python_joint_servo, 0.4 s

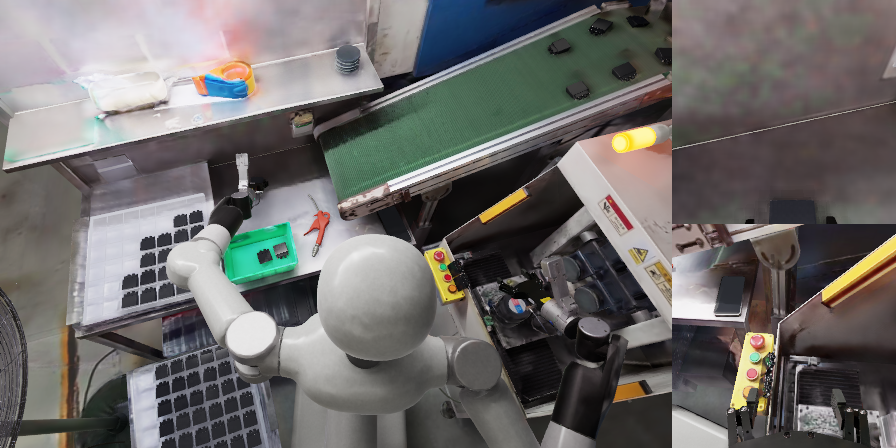R joints -71 31 83 -127 50 34 54, 252 -433 243, 76 29 -58, 37 -93 2, 69. L joints -75 42 111 -47 -110 5 7, 682 413 30, 79 7 -60, 9 -100 0, 69. Camera -117 42 1224, 47 3 -88, 5 -100 -1
right.servo_j([-1.238, 0.537, 1.450, -2.225, 0.866, 0.594, 0.944])
right.gripper.move(0.069)
left.servo_j([-1.301, 0.730, 1.935, -0.823, -1.915, 0.095, 0.131])
left.gripper.move(0.069)

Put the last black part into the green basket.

left.servo_j([-1.258, 0.644, 1.932, -0.670, -1.922, 0.101, 0.060])
left.gripper.move(0.029)
